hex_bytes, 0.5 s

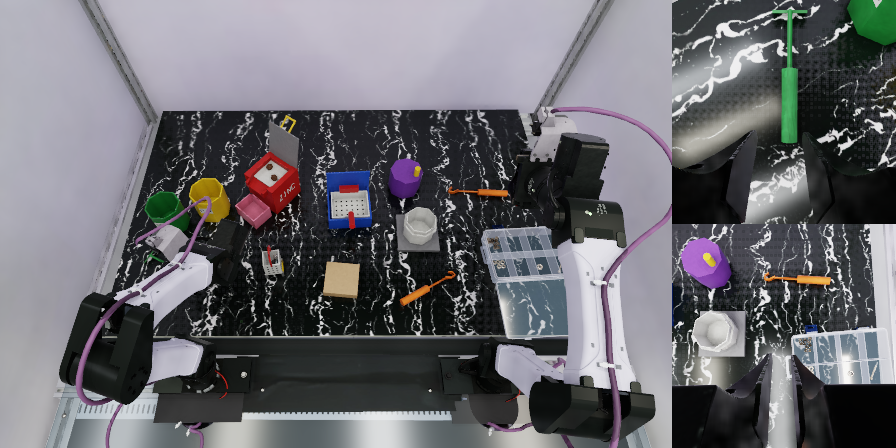R 340 664 471, 0 58 81, 100 0 0, 11. L -352 893 395, -74 58 34, 42 1 91, 38. Camera 952, -1 86 51, 100 1 0

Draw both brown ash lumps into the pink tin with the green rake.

800800800800800800E1780A80180D81380C8008D4
